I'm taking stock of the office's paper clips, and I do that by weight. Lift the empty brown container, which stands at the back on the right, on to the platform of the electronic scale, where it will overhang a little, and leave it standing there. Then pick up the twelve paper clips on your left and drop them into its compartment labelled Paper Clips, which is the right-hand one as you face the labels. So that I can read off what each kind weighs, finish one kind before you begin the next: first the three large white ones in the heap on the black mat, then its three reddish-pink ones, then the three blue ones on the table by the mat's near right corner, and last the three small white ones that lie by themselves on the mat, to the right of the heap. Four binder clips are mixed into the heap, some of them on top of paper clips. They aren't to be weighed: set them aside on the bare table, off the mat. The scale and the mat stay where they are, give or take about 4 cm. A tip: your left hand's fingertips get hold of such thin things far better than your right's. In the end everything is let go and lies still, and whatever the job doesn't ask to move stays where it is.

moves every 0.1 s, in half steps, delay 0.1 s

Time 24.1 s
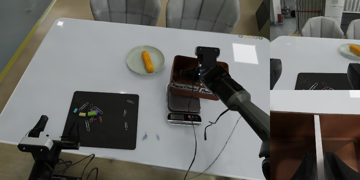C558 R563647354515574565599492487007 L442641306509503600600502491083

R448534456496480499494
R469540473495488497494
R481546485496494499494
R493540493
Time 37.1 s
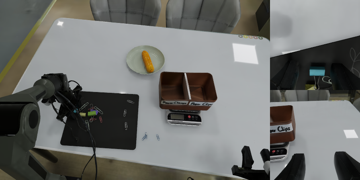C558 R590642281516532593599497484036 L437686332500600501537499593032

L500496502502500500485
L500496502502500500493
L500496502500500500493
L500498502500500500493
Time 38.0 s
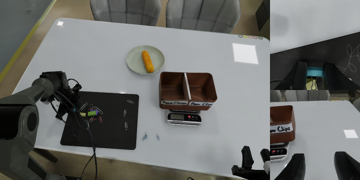C558 R590642281516532593599497484036 L437682332501600501537499593017

L498460500
L498476500
L498488500
L498496502
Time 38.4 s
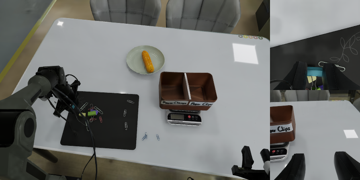C558 R590642281516532593599497484036 L438676332501600501537498593017

L496496503
L496496503
hold
hold
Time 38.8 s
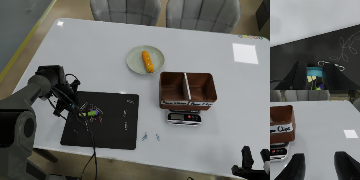C558 R590642281516532593599497484036 L438676333501600501537498593017

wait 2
L468502501500490502490
L438504503502480502490
L403518504502468502490
L383530506502460502490
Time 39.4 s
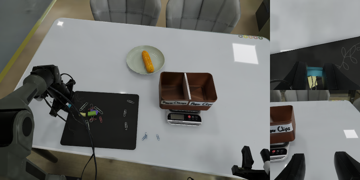C558 R590642281516532593599497484036 L432676332500600501530499595017

L412546507502472502490
L449552511504484501490
L481544509
L494536503
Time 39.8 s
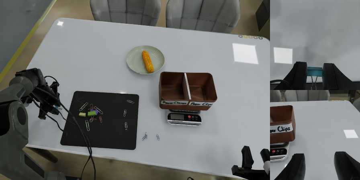C558 R590642281516532593599497484036 L418681333499600502515498599017

L498524500502502500514
L500516500500502500512
L500512502500502500508
L500510500
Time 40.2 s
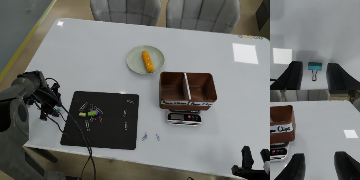C558 R590642281516532593599497484036 L418684333499600502515498599028

L500508502
L500508502
L500506502
L502504500
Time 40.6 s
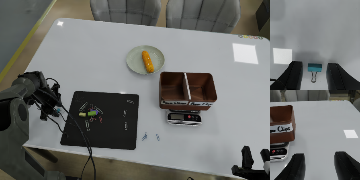C558 R590642281516532593599497484036 L418685333499600502515498599028

hold
hold
hold
hold
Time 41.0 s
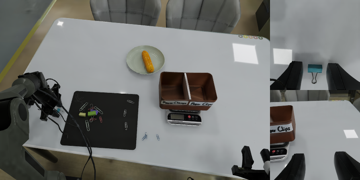C558 R590642281516532593599497484036 L418685333499600502515498599028

hold
L500472502
L501444504502502500500
L523436502502532500509
L548440498502562500509
L566460495500586500505
L574474493500592500500
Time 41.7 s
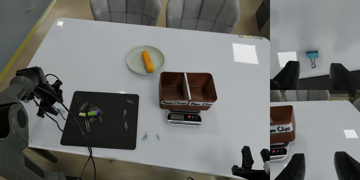C558 R590642281516532593599497484036 L421678333499600503534497594036

L576482493498594500500
L577486489498592500500
L577488487498592498500
L577488485498592498500
